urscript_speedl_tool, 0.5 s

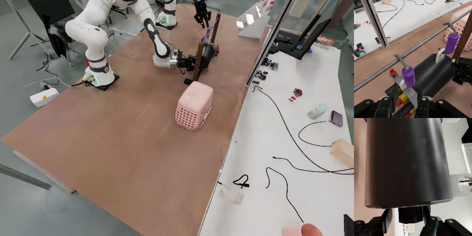R 216 754 1048, 100 0 -4, 0 -100 -7, 53. L 247 569 1256, 36 69 -63, -89 5 -45, 32. Camera 871, 5 81 58, 100 -6 0

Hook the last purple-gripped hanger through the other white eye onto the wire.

speedl(in_tool([-0.001, 0.001, 0.001, 0.00, 0.00, -0.01]), a=5) # right
rq_move(80) # right
speedl(in_tool([0.000, 0.000, 0.000, 0.00, 0.00, 0.00]), a=5) # left
rq_move(162) # left
